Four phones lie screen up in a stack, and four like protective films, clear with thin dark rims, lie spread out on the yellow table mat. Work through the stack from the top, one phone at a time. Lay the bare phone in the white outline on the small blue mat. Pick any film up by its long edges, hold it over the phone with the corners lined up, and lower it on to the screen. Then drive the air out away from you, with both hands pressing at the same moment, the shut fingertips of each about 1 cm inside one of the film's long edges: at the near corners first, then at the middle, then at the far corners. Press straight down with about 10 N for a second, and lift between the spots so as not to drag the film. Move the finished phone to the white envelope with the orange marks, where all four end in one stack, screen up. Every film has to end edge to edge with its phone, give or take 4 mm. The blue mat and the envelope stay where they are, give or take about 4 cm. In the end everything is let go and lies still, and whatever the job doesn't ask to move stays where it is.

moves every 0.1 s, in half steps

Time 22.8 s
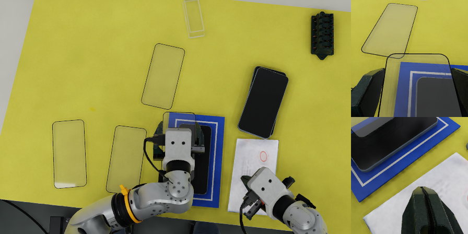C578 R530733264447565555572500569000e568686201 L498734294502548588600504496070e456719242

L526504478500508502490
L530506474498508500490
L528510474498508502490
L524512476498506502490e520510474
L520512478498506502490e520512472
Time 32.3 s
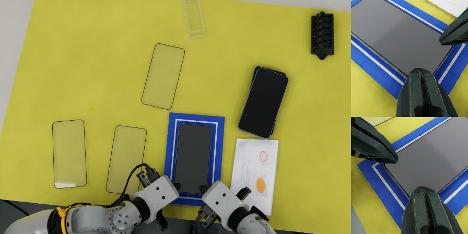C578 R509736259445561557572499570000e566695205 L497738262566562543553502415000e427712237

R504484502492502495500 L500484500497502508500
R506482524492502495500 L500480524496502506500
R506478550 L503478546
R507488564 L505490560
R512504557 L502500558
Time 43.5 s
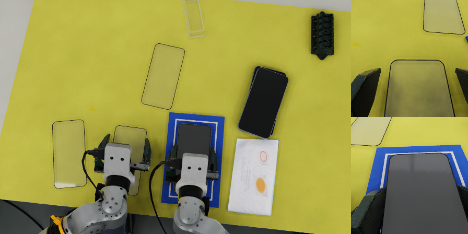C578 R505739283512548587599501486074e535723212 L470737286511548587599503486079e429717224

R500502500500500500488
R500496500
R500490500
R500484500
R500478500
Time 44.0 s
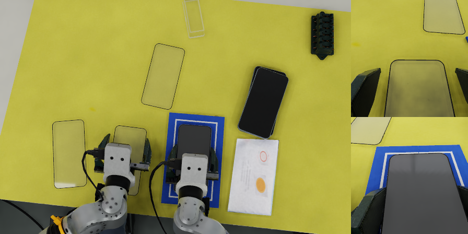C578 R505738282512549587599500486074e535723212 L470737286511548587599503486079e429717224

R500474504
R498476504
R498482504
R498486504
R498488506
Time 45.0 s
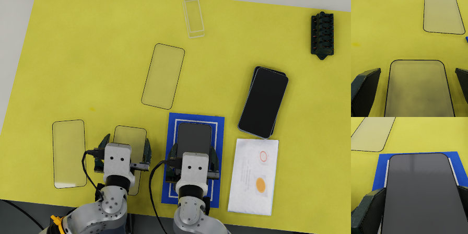C578 R505735283512548587599501486074e535723213 L470737286511548587599503486079e429717224

hold
hold
R518482495
R533462489
R557464482500502500490
R570480475498504500490
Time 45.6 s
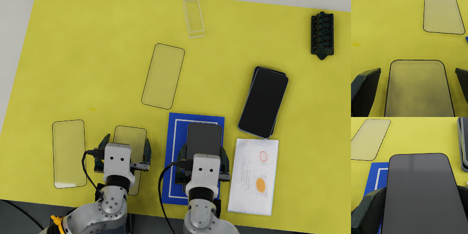C578 R512730281513547587599501485074e539722211 L470737286511548587599503486079e429717224

R562492477
R563492481500504502490
R569496481
R569498481502506502490
R569494483504506502490e551450454
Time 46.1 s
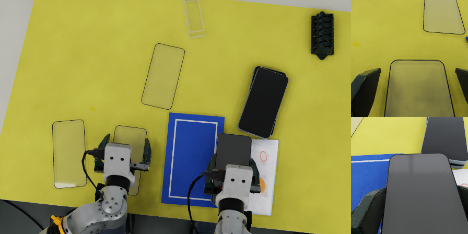C578 R526730276515549586598501482074e549715201 L470737286511548587599503486079e429717224

R571494483504506502490e549444452
R561496485
R552494492504506504490
R552496492
R544500493
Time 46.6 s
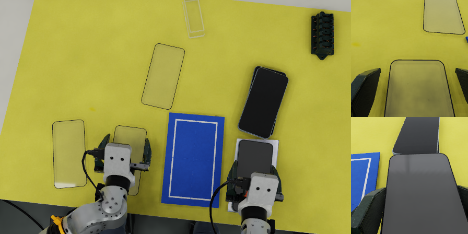C578 R537730272516549586598503481074e555707193 L470737286511548587599503486079e429717224

R526512498
R514522501
R514530499
R510530497e502496498
R510526495e504496500
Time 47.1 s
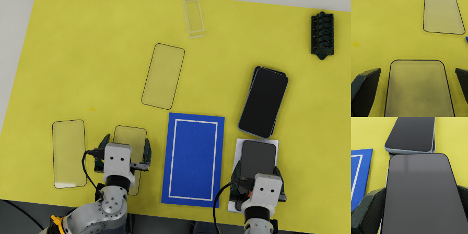C578 R538734272516548586598504480074e554707192 L470737286511548587599503486079e429717224

R508522497
R510518497
R510520497
R510518499
R508512497
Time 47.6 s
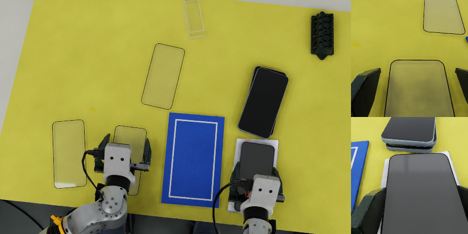C578 R538738272516548586598504480074e554707192 L470737286511548587599503486079e429717224

R508506497
R508502497
R508502499
R508502497
R508502497
R508502497
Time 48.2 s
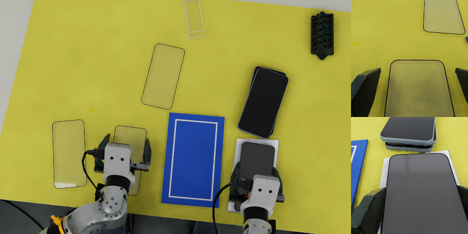C578 R539738272516548586598503480074e554707192 L470737286511548587599503486079e429717224

R506502500
R504502500
hold
hold
hold
R502498500500500500514
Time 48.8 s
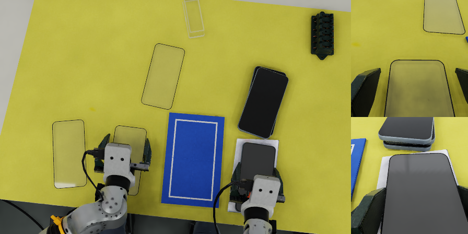C578 R539738272517548586598502479074e554707192 L470737286511548587599503486079e429717224

R502498500500500500508
R500500500500500500506
R496504496
R496504496
R498504496
R496496498
R496488498
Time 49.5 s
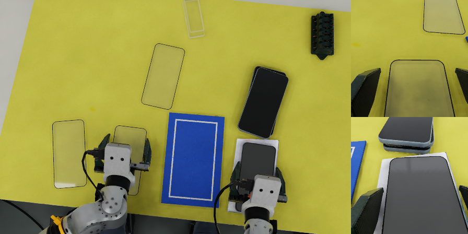C578 R539737272517547587598502480080e554707192 L470737286511548587599503486079e429717224

R498482498
R500478500
R502486500
R502494500
hold
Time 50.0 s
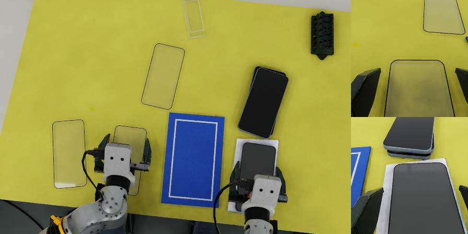C578 R539734272517547587598502480080e555706193 L470737286511548587599503486079e429717224

hold
hold
R506488522498504500500
R509480545496508500500
R511478565494510500500
R515488569490512501500
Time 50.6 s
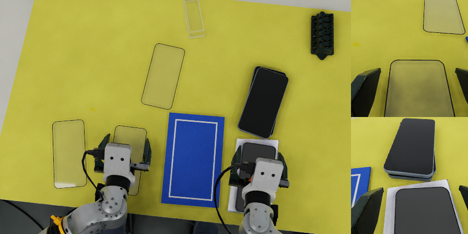C578 R540730282520547586597502477080e556709202 L470737286511548587599503486079e429717224

R516500555488512503500
R518506557488512503500
R521510565490514501500
R519508563492512501500
R515512561490512501500
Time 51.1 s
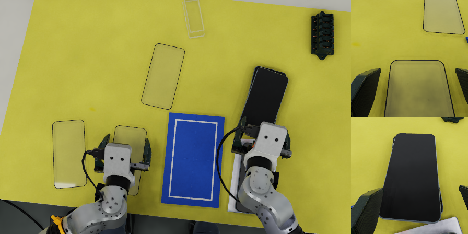C578 R543729296526552582595502469080e554712219 L470737286511548587599503486079e429717224

R515510559490512501500
R513506559492510501500
R513508541494508500500
R511504533496506500500
R506500532498504500500
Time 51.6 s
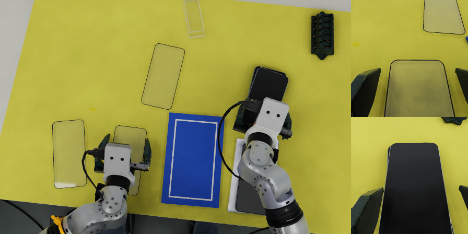C578 R545731306531556577593501463080e552711229 L470737286511548587599503486079e429717224

R504496532498504500500
R506496528
R504496526
R504494524500504500500
R504492526
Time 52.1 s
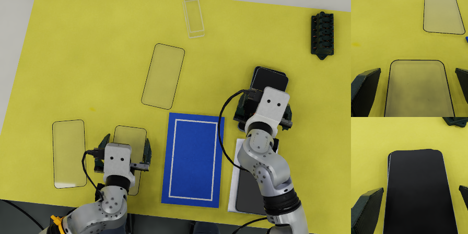C578 R545732310532558575592501461080e550710233 L470737286511548587599503486079e429717224

R504490526
R504492520
R501492514
R501490510
R499486510
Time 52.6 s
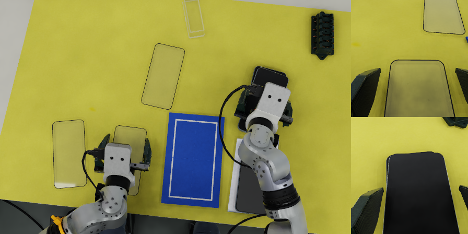C578 R546733312532559574592500460080e549710235 L470737286511548587599503486079e429717224

R499486510
R499486510
R501490508
R500494506
R498496504
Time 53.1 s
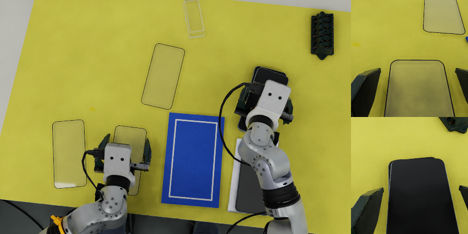C578 R546731313533557575592500460080e549709236 L470737286511548587599503486079e429717224

R498498502
hold
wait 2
R500506500
R502512500
R502514500
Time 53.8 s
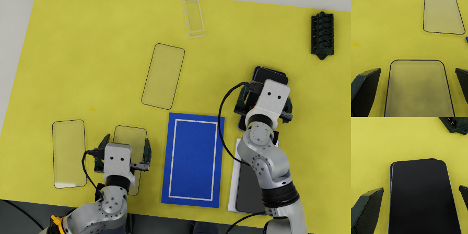C578 R546731314532557576592501460080e549709236 L470737286511548587599503486079e429717224

R502520498
R502522496
R502524496
R502522496
R502516496
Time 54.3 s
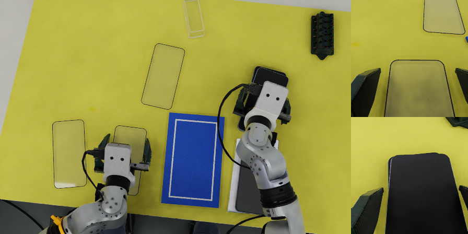C578 R546734314532557576592501460080e548710236 L470737286511548587599503486079e429717224

R502512496
R502508496
R502508496
R502508496496500500481
R502508496496502500481
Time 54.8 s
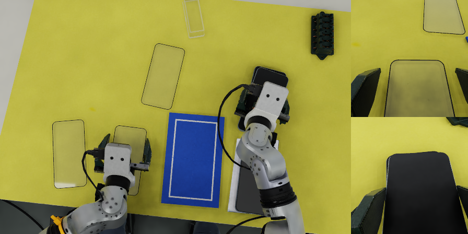C578 R546735314533557576592501460074e548710236 L470737286511548587599503486079e429717224

R500506496498500500488
R500506498498500500488
R498504498498500500488
R500500498
R500492498
R498486498
R500480498
R500476502
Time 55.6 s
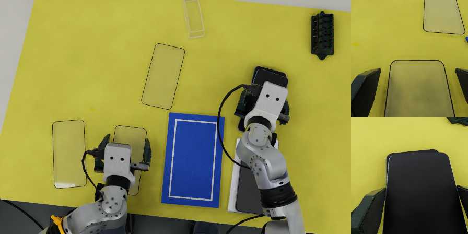C578 R546735313533559574592499460074e548710236 L470737286511548587599503486079e429717224

R500476504
R500478506
R503478508506500502490
R503480510506500502490
R503480510506500500490
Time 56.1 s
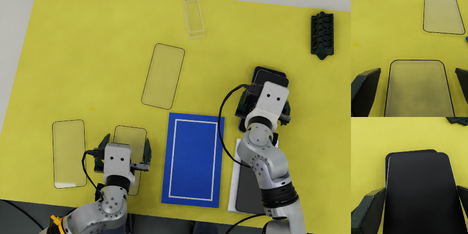C578 R546734312533559574592499460074e549710236 L470737286511548587599503486079e429717224

R501482508506500500490
R500488504
R500492502
R500496502
hold
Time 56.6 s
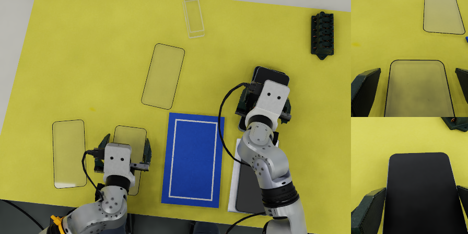C578 R546732313533558575592500460074e549710236 L470737286511548587599503486079e429717224

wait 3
R477496484500496500490
R453492467500490500490
R432494453500484502490
R426498449498482502490
R430498451500482500490
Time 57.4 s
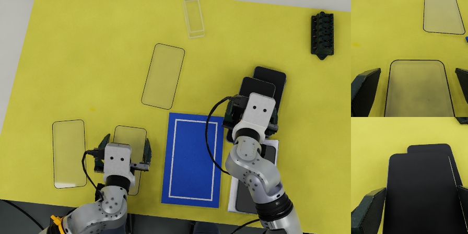C578 R536730306527557578594501466074e548713232 L470737286511548587599503486079e429717224

R428502451498482500490
R428504449498482500490
R426506449498482500490
R428510447498482498490
R426512445498480498490
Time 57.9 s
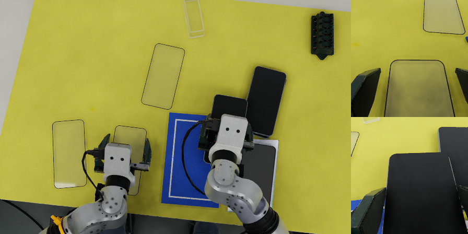C578 R521729296517556581598502478074e545717227 L470737286511548587599503486079e429717224

R428512447498480498490
R432520447498486498490
R430530447498490498490
R449528460
R460524469
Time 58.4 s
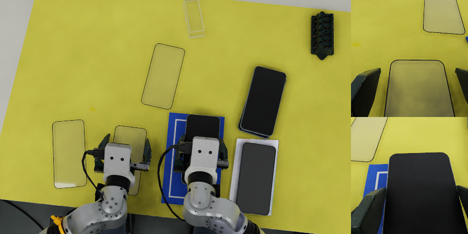C578 R509732287512556582599501485074e540720223 L470737286511548587599503486079e429717224

R464526471
R470528474e472516472
R483526483e478512474
R491520489
R495518492
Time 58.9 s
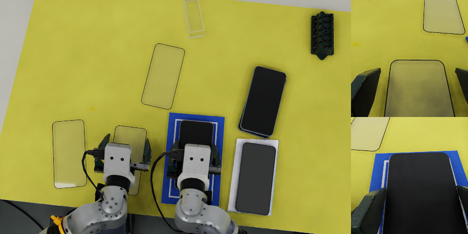C578 R506735285512555582599501485074e537722219 L470737286511548587599503486079e429717224

R493516490
R493516490
R491514489496498500514
R491514489496498500508
R491512489496498500506
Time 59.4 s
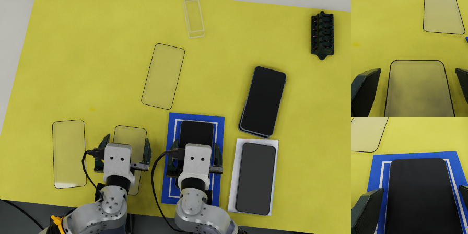C578 R506736285513555583599501484079e537722219 L470737286511548587599503486079e429717224

R489514487494496500500
R493512490
R495508492
R498488496
R498468498
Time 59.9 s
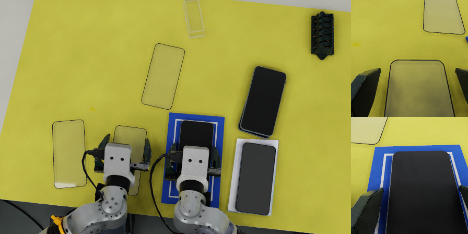C578 R505736283512557582599500486080e537722218 L470737286511548587599503486079e429717224

R511468491498484500500
R529480480498470500500e553484480
R538490473496460500460e580468466
R534488473498458502460
R532488475498458502460
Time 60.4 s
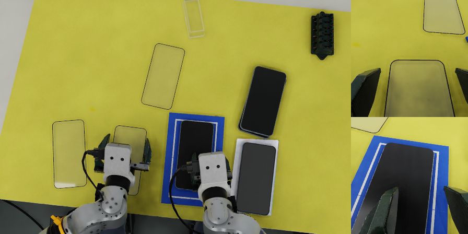C578 R512735278494560580599497510041e549716214 L470737286511548587599503486079e429717224

R534488475498460502460
R532484477498460504466
R535482479500460504483
R537482481502460504500
R541480487504460502500
